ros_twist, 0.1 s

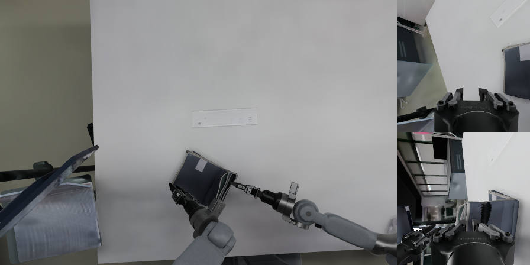R 416 155 158, 41 89 -21, -9 -19 -98, 14. L 425 378 237, 50 47 -73, -37 -64 -67, 33. Camera 521 280 1484, 8 0 -100, -6 -100 0

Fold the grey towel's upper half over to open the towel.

right_twist: {linear: {x: -0.069, y: -0.124, z: -0.165}, angular: {x: 0.60, y: -0.36, z: -0.04}}
right_gripper: {position: 0.000}
left_twist: {linear: {x: 0.040, y: 0.056, z: -0.003}, angular: {x: -0.01, y: 0.01, z: -0.04}}
left_gripper: {position: 0.034}
